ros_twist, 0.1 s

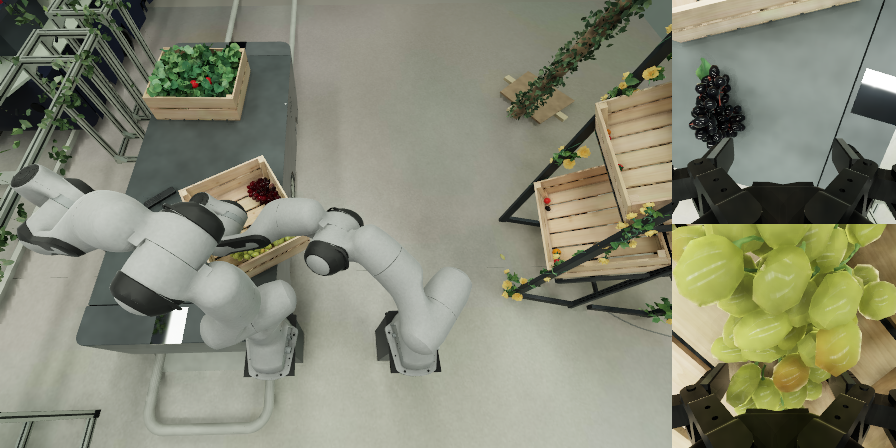R 346 444 26, -1 0 -100, -96 26 1, 85. L 270 709 285, 1 -5 -100, -96 -27 0, 85. Camera -183 26 1204, 46 -1 -89, -2 -100 0

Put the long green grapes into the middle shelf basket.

right_twist: {linear: {x: 0.000, y: 0.000, z: 0.000}, angular: {x: -0.01, y: -0.04, z: -0.08}}
right_gripper: {position: 0.045}
left_twist: {linear: {x: 0.000, y: 0.000, z: 0.000}, angular: {x: 0.00, y: 0.00, z: 0.00}}
left_gripper: {position: 0.085}
